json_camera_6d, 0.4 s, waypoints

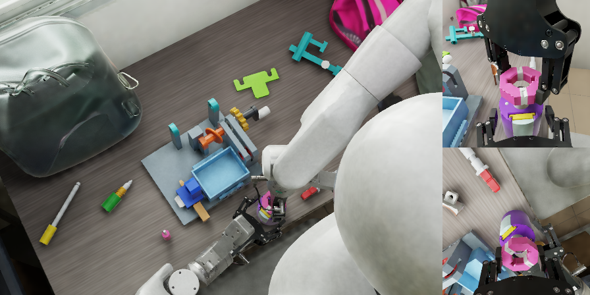R 111 112 1138, 0 34 94, 3 94 -34, 49. L 99 141 1193, 69 -54 48, 69 68 -23, 69. Camera 1220, 0 -32 -95
{"right": {"position": [0.111, 0.112, 1.138], "rotation": [1.000, -0.025, 0.013, 0.028, 0.940, -0.341], "gripper": 0.049}, "left": {"position": [0.099, 0.141, 1.193], "rotation": [0.199, -0.494, -0.846, 0.694, 0.681, -0.235], "gripper": 0.069}}

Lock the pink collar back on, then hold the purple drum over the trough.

{"right": {"position": [0.111, 0.112, 1.138], "rotation": [1.000, -0.026, 0.013, 0.029, 0.940, -0.341], "gripper": 0.006}, "left": {"position": [0.105, 0.136, 1.198], "rotation": [0.201, -0.492, -0.847, 0.694, 0.681, -0.231], "gripper": 0.070}}
